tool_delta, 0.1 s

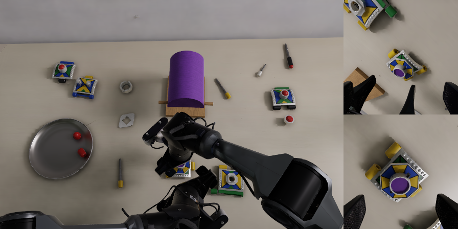R 5 787 231, 1 100 0, 72 -1 69, 80. L 22 731 141, 8 87 48, -74 38 -56, 100. Camera 872, -2 90 43, 100 3 0

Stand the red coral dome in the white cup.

R502499493500501500501 L500500500
